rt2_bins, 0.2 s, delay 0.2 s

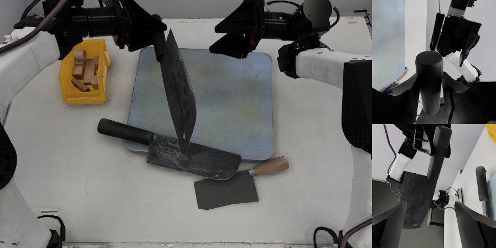R 434 -46 256, 0 100 9, 16 9 -98, 71. L 457 87 254, 37 -87 -31, 8 -31 95, 33. Camera 1 8 736, 43 3 -90, 1 -100 -3

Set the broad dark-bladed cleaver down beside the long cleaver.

0 128 128 128 128 128 128 56 117 144 125 144 135 136 255
